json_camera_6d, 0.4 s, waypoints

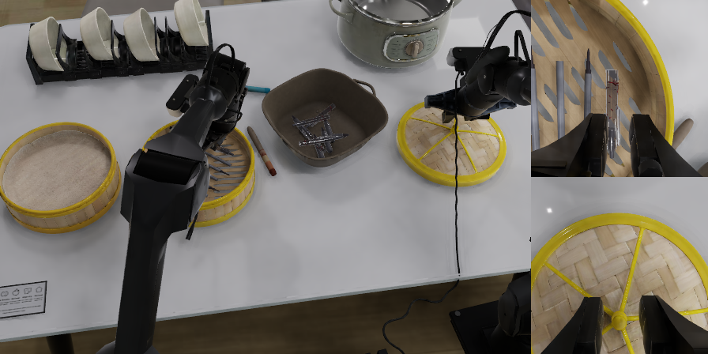R 370 -118 1202, -3 18 98, 100 -2 3, 24. L -91 -74 1179, -14 40 91, 50 -76 41, 14. Camera 966, 1 -60 -80
{"right": {"position": [0.370, -0.118, 1.202], "rotation": [-0.024, -0.983, 0.183, 0.999, -0.018, 0.035], "gripper": 0.024}, "left": {"position": [-0.091, -0.074, 1.179], "rotation": [-0.853, -0.514, 0.091, 0.502, -0.761, 0.411], "gripper": 0.014}}

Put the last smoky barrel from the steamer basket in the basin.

{"right": {"position": [0.370, -0.118, 1.202], "rotation": [-0.025, -0.983, 0.183, 0.999, -0.019, 0.035], "gripper": 0.024}, "left": {"position": [-0.094, -0.068, 1.192], "rotation": [-0.852, -0.514, 0.099, 0.503, -0.749, 0.431], "gripper": 0.014}}
